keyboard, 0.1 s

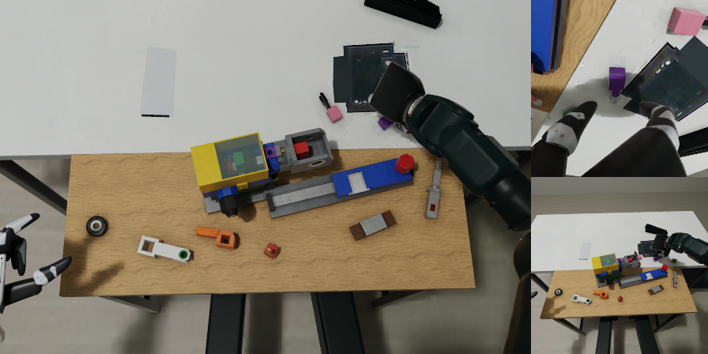R 231 946 415, 20 95 22, -59 -6 80, 43, tips 9 65 189, 25 125 187, 7 87 132, -14 98 127, -34 112 121. L -309 789 148, 83 0 56, -47 -53 70, 67, tips 8 85 191, -3 153 195, 15 94 146, 37 102 140, 57 114 131. Camera 1017, 0 96 29, 100 0 0

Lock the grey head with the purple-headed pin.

R> d1 f5 s1 x1 L> z3
